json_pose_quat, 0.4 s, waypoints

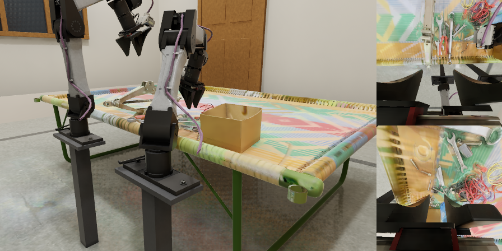R 366 24 98, -7 31 -95, 99 16 -2, 40. L 273 271 300, 46 -2 -89, -2 -100 1, 87. Camera -369 -711 283, 68 69 -25, 71 -70 0
{"right": {"position": [0.366, 0.024, 0.098], "rotation": [0.130, -0.641, -0.750, -0.097], "gripper": 0.040}, "left": {"position": [0.273, 0.271, 0.300], "rotation": [0.008, 0.972, -0.009, 0.236], "gripper": 0.087}}

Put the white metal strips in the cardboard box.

{"right": {"position": [0.367, 0.064, 0.055], "rotation": [0.147, -0.533, -0.829, -0.088]}, "left": {"rotation": [0.008, 0.972, -0.009, 0.237]}}
